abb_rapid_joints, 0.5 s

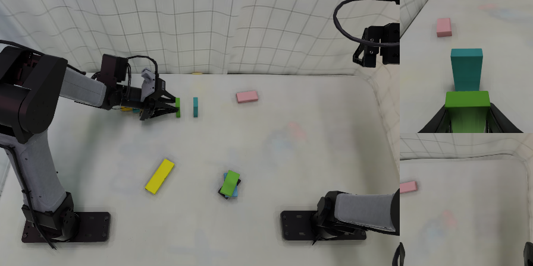R joints -13 77 99 -85 -6 -10, 271 -359 320, 46 -1 -89, -3 -100 -1, 98. L joints -16 116 50 14 63 49, 328 64 52, 3 -93 -36, -100 -3 0, 30. Camera -91 4 738, 43 -2 -90, -1 -100 2
T_ROB_R: MoveAbsJ [-13.5,77.0,98.8,-84.9,-5.8,-10.2], vmax, fine, tool0;
T_ROB_R: g_MoveTo 98.2;
T_ROB_L: MoveAbsJ [-15.6,115.8,50.0,13.5,63.1,49.1], vmax, fine, tool0;
T_ROB_L: g_MoveTo 29.6;

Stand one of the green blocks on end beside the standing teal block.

T_ROB_L: MoveAbsJ [-17.0,115.6,50.6,14.1,64.1,48.8], vmax, fine, tool0;
T_ROB_L: g_MoveTo 0.0;
